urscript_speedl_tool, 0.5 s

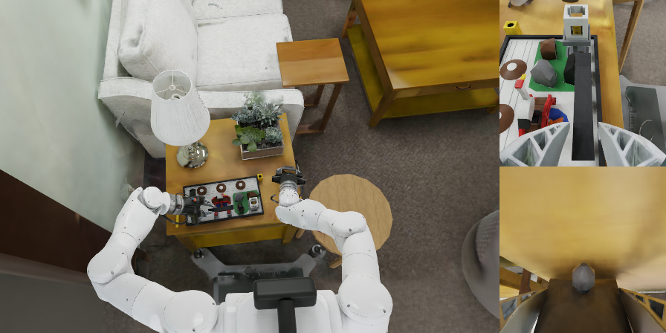R 168 1405 606, 9 59 80, -99 0 11, 62. L -166 1322 388, 69 71 11, 16 0 -99, 23. Camera 1433, -1 92 40, 100 1 0

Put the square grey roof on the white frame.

speedl(in_tool([-0.020, 0.001, -0.017, 0.00, -0.01, -0.01]), a=5) # right
rq_move(145) # right
speedl(in_tool([0.002, 0.001, 0.003, 0.00, 0.00, 0.00]), a=5) # left
rq_move(202) # left
